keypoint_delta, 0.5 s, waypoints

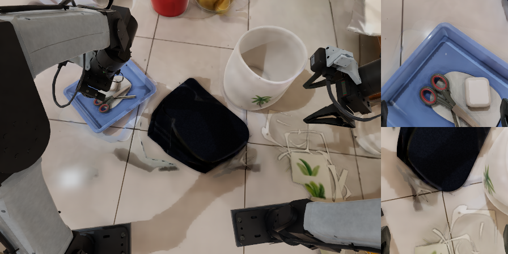R 294 356 181, -47 89 -1, 28 15 95, 98. L -257 470 289, -63 77 8, 15 1 99, 98. Camera 621, 5 95 31, 100 -6 0

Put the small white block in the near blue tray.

done
